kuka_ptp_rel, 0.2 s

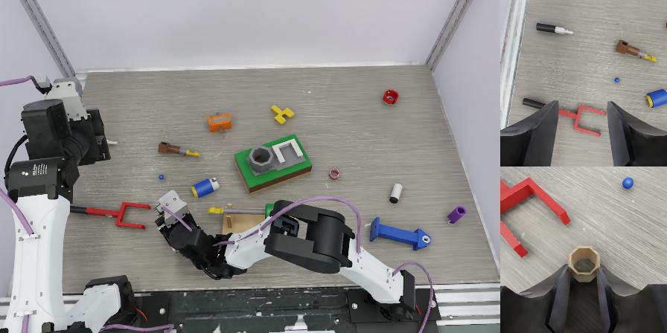R joints 76 134 73 41 36 12, 226 220 19, 75 60 -28, 62 -78 -1, 26. L joints 6 57 68 -46 -1 0, 287 338 278, 81 10 -58, 11 -99 -1, 47. Camera -182 16 959, 51 -1 -86, -3 -100 -1

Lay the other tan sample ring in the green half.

R: PTP_REL {A1 0.03, A2 -0.75, A3 0.57, A4 -1.01, A5 -0.16, A6 -0.41}
R: GRIP(15.1)
